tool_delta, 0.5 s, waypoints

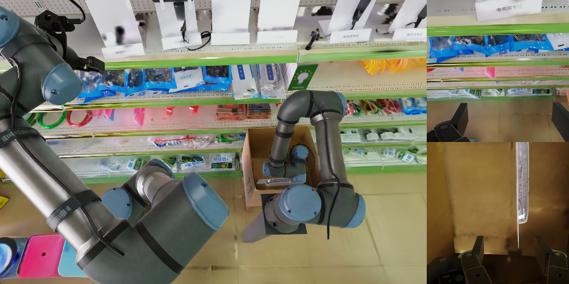R 418 1369 523, -5 99 10, 1 10 -99, 56. L -407 509 521, -3 86 51, 100 2 2, 88. Camera 953, -2 89 46, 100 2 0

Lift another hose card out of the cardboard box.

R531537634475498497501 L500500500500500500501
